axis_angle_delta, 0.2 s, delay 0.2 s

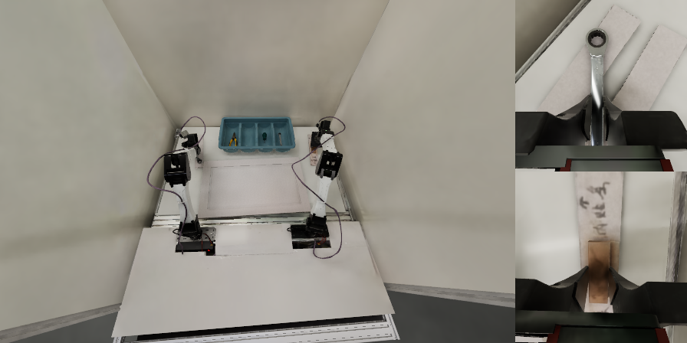R 592 -448 25, 55 -7 -83, -14 -99 -1, 29. L 557 425 31, 62 53 -58, 64 -76 -1, 19. Camera -181 -1 968, 51 -3 -86, -3 -100 1

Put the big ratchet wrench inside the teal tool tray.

right position: 0.5 -0.2 4.5; rotation: -0.24 -0.97 0.00 4.7; gripper: 0.0
left position: 0.2 0.0 1.9; rotation: 0.16 -0.99 -0.01 2.1; gripper: 0.0
